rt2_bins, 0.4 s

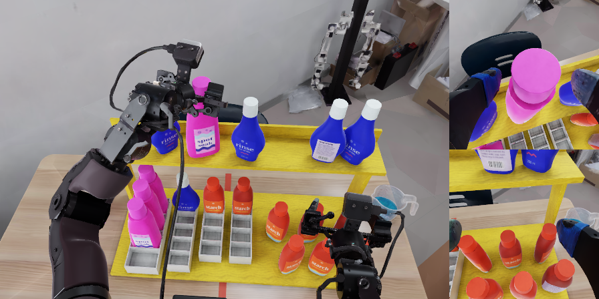R 318 -248 314, 95 -10 -30, -11 -99 0, 90. L 482 52 481, 82 -29 -50, -33 -95 1, 67. Camera -79 -25 940, 65 4 -76, 5 -100 0

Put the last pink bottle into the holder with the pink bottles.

0 128 128 128 128 128 128 0 128 128 128 128 129 127 182
